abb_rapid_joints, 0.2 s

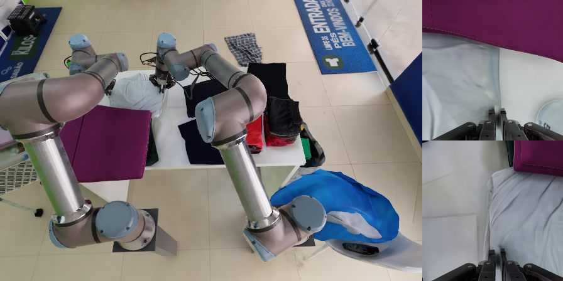R joints 116 -37 55 -116 -77 32, 671 243 70, 2 26 -97, 7 96 26, 9. L joints 97 -54 83 -119 -90 6, 672 522 62, 0 0 -100, -3 100 0, 9. Camera -162 -3 1011, 49 0 -87, -3 -100 -1
T_ROB_R: MoveAbsJ [116.2,-36.9,55.1,-115.5,-76.9,32.0], vmax, fine, tool0;
T_ROB_R: g_MoveTo 9.1;
T_ROB_L: MoveAbsJ [96.8,-53.5,83.0,-119.1,-89.5,6.0], vmax, fine, tool0;
T_ROB_L: g_MoveTo 9.1;

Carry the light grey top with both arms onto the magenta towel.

T_ROB_R: MoveAbsJ [116.2,-35.6,50.0,-111.7,-76.8,31.9], vmax, fine, tool0;
T_ROB_R: g_MoveTo 0.5;
T_ROB_L: MoveAbsJ [95.7,-53.7,80.2,-116.1,-89.5,4.9], vmax, fine, tool0;
T_ROB_L: g_MoveTo 0.2;
